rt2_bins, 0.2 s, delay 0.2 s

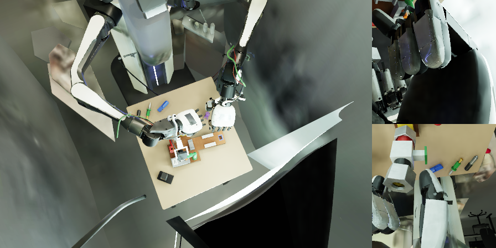R 411 -4 143, -65 0 -76, -2 -100 2, 52, tips 42 112 68, 46 35 75, 22 75 5, 35 74 -9, 46 75 -28. L 410 116 126, -38 -69 -62, 92 -28 -26, 34, tips 38 -104 73, 39 -44 75, 22 -73 14, 36 -74 -2, 51 -73 -16. Camera 766 -135 1452, -26 10 -96, 37 93 0

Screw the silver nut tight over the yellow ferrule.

0 128 128 128 128 128 143 97 128 128 128 128 128 128 128 128 128 128 128 128 128 128 128 128 128 128 128 128 128 148 128 128 128 128 128 128 128 128 128 128 128 128 128 128 128
